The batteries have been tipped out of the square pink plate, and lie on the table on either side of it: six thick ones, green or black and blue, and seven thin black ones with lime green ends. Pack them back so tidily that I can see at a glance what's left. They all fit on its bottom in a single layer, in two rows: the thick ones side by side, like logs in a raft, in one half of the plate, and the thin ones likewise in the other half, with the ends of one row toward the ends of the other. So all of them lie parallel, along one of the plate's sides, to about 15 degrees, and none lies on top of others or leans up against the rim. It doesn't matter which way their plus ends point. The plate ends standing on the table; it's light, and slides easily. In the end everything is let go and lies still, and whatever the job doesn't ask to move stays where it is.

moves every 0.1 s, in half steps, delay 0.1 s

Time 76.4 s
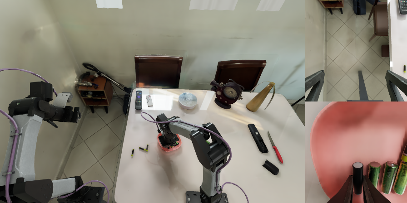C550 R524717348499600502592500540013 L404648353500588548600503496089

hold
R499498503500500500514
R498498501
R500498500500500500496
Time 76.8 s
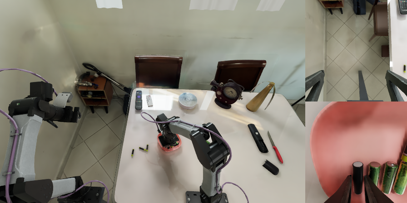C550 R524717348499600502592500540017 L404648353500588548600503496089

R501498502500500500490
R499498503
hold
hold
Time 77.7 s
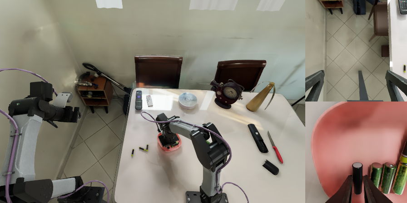C550 R524717349499600502592500539016 L404648353500588548600503496089

R511488507
R510488505
R504478507
R501468508505498503500
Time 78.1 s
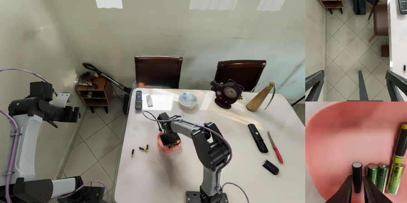C550 R526717350499600502592500538016 L404648353500588548600503496089

R497436505505498503500
R499408503506498504500
R527404497503484501500
R558416489500470500500
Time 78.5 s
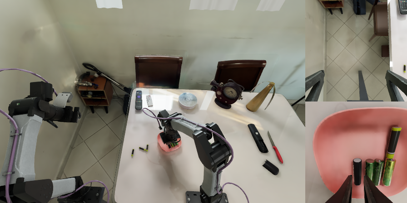C550 R526711351498600503592500539016 L404648353500588548600503496089

R558448485497472497500
R568472483495468497500
R571486485497464499500
R580488488500462500500
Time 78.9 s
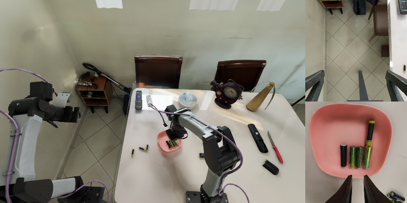C550 R535704351499600502587500548016 L404648353500588548600503496089

R591488488502462499500
R588488491504458501500
R583490491502456499500
R585492495504456501500
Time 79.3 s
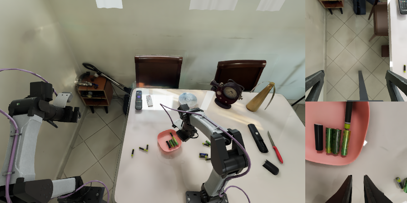C550 R547703351499600501581500558016 L404648353500588548600503496089

R585492495504454501500
R584492493504456499500
R583490495504454499500
R582490498504454499500
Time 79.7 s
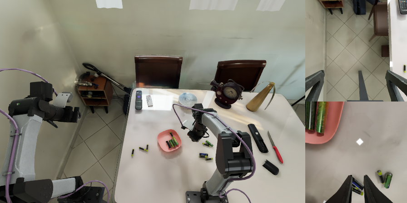C550 R564703351499600500570501572016 L404648353500588548600503496089

R577492497504456499500
R554492497504464499500
R542494499504462499500
R536496500504462501500
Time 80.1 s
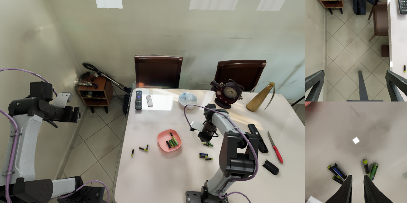C550 R576703351499600499558501581016 L404648353500588548600503496089

R537498502504464501500
R533498504504472501500
R516506505504478501500
R504512505504484501500
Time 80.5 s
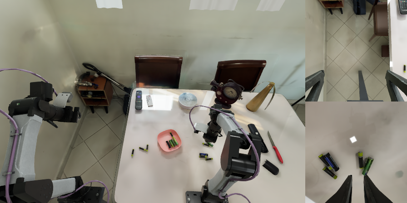C550 R581703350499600500547501588016 L404648353500588548600503496089

R499518504503490501500
R498524501500494500500
R496524495
R497526491
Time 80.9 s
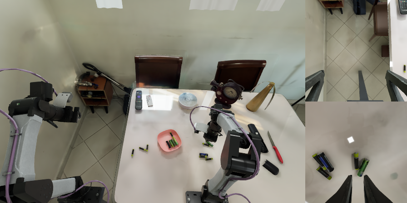C550 R582704352499600502543499590016 L404648353500588548600503496089

R497526491
R495522491
R496516493
R497512492
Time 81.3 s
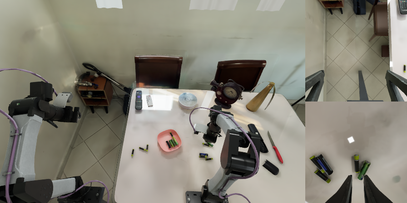C550 R582707352499600502543499590016 L404648353500588548600503496089

R497510491
R497510491
R496510489
R497508491
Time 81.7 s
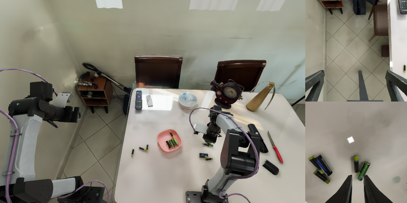C550 R582707352499600502543499590016 L404648353500588548600503496089

R496504495
hold
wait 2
R500516500
R500530500
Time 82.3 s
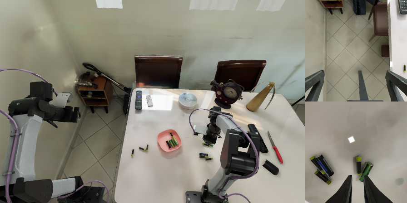C550 R582708351499600501542500591016 L404648353500588548600503496089

R500538500
R499530504
R501524508
R501520510
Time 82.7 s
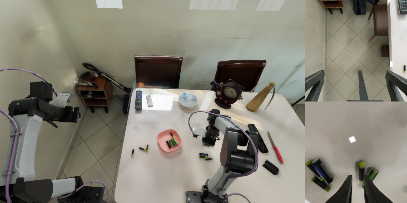C550 R582713350499600500542501591016 L404648353500588548600503496089

R502520506
R501522502
R501520502
R499522504
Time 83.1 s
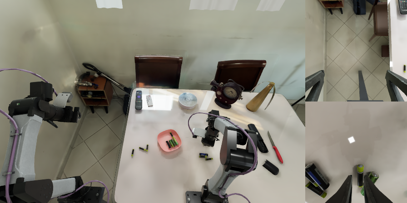C550 R582716350499600501542500591016 L404648353500588548600503496089

R499520504
R499514504
R501508502
hold
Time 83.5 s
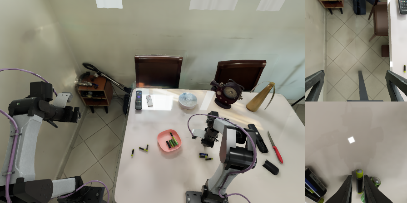C550 R582719351499600501542500591016 L404648353500588548600503496089

hold
hold
hold
hold
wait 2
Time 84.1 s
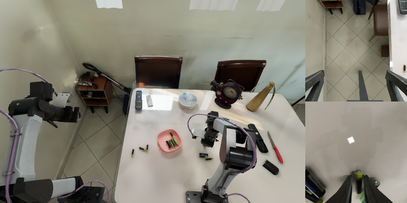C550 R582719351499600501542499591016 L404648353500588548600503496089

hold
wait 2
R500502500500500500491
R500500500500500500491
hold
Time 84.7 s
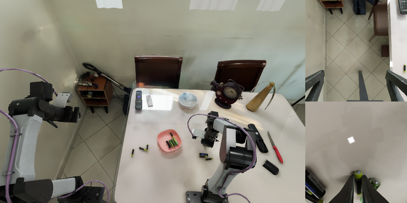C550 R582719351499600501542499591011 L404648353500588548600503496089

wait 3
R500484506504500501500
R503468514506500500500
R502438512506500500500
R499406511506500500500
R473398513504514501500
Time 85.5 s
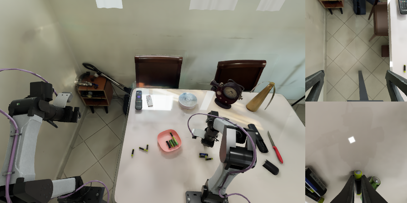C550 R582717351499600500542500591009 L404648353500588548600503496089

R446406510501526502500
R447438499499526503500
R436458498496528501500
R432462504499532503500
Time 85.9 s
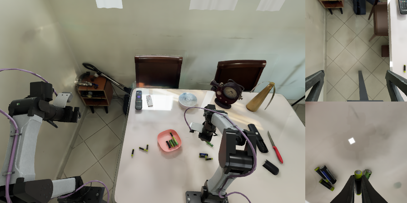C550 R576707354499600502547499588009 L404648353500588548600503496089

R420456519503536501500
R439462520504530501500
R439470520504532501500
R434480518501536502500
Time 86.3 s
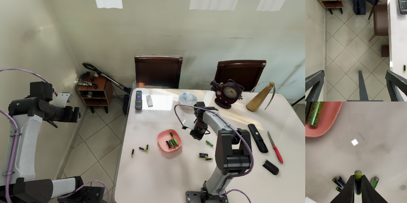C550 R564703355499600501557500582009 L404648353500588548600503496089

R421482522501538502500
R408484527501538502500
R409484524503540501500
R412484526503542501500
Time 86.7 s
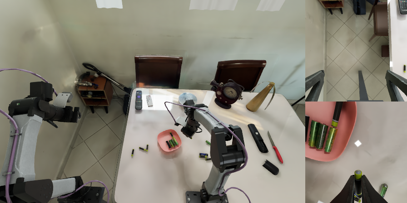C550 R552703358499600501568500573009 L404648353500588548600503496089

R441486518503534501500
R441486520503534501500
R435486520501534502500
R422484524503536501500
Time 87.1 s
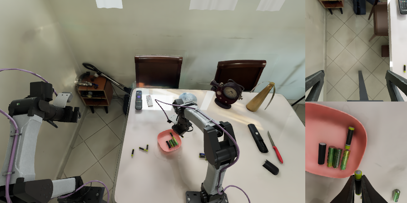C550 R541703361500600501578500563009 L404648353500588548600503496089

R434486518503528501500
R445488512501530502500
R456490513501534502500
R456492515503534501500
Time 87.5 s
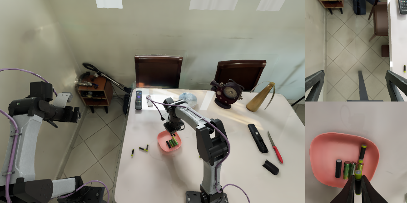C550 R531703363500600501585500553009 L404648353500588548600503496089

R461492511503526501500
R475500506503518501500
R488504508503512501500
R495508510503508503500
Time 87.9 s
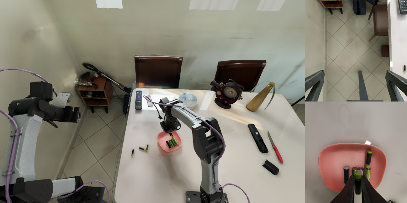C550 R526704364500600501590499544009 L404648353500588548600503496089

R495510510503506503500
R499512511503506503500
R503514509503506501500
R506514511503506501500
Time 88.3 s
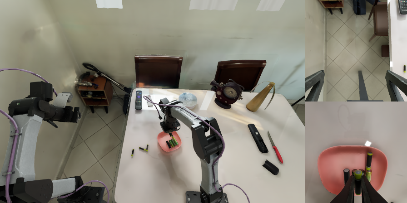C550 R526705364500600501591499542009 L404648353500588548600503496089

R506508511503506501500
R504504511503506501500
R502500512503506503500
R501500510
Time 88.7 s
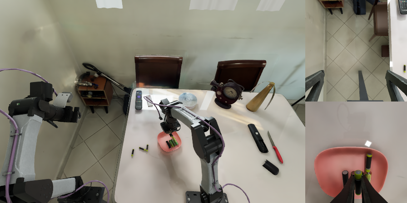C550 R527707364500600501591499542009 L404648353500588548600503496089

R501500508
R500500506
R500500506
hold
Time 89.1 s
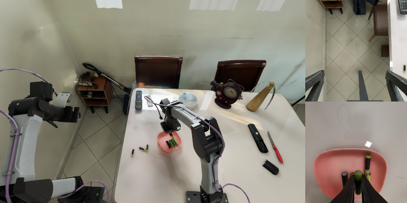C550 R527707365500600502592499540009 L404648353500588548600503496089

hold
hold
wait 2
R500516500
R500530500
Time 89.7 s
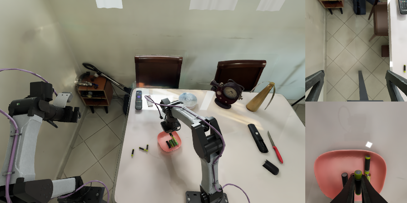C550 R527707366499600502592500539009 L404648353500588548600503496089

R500538500499502498500
R500534500
R499526503
R497520503
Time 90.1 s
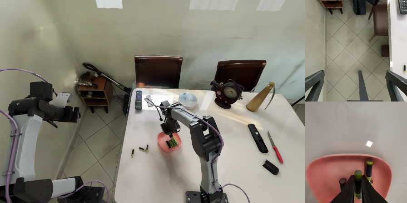C550 R527712365499600501592500539009 L404648353500588548600503496089

R497518503
R499520503
R498516501
R500516500
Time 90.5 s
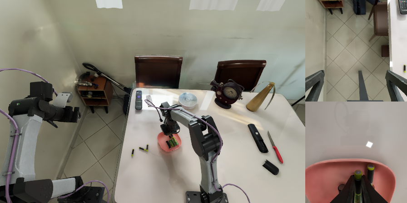C550 R527715365499600502592500538009 L404648353500588548600503496089

R498516501
R500512500
R500508500
hold
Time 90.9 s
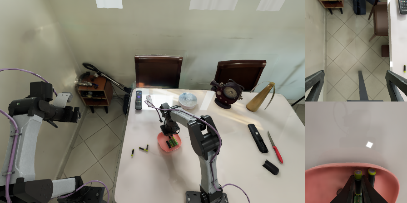C550 R527717366499600502592500538009 L404648353500588548600503496089

hold
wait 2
R501502497500500500504
hold
hold
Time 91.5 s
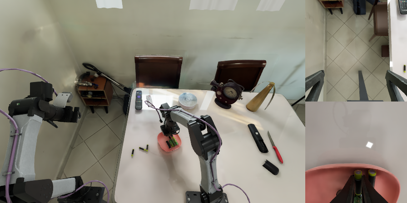C550 R527718365499600502592500538011 L404648353500588548600503496089

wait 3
R496480508503500501500
R493460511507500502500
R495430510507500502500
R496400508507500502500
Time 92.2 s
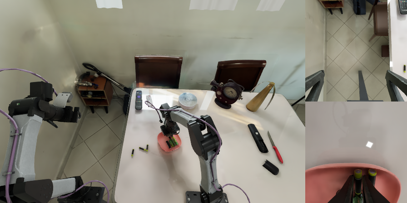C550 R527717365499600502592500538012 L404648353500588548600503496089

R525396500505494503500
R552404487501486502500
R559430480497484499500
R572456476497482499500
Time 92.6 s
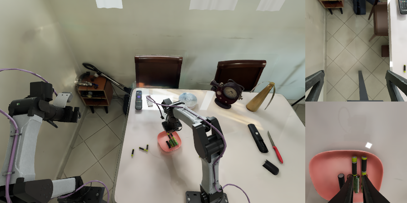C550 R529708366498600503592500539012 L404648353500588548600503496089

R577474472497480499500
R587480469499478498500
R572474482504482501500
R570474487507480502518
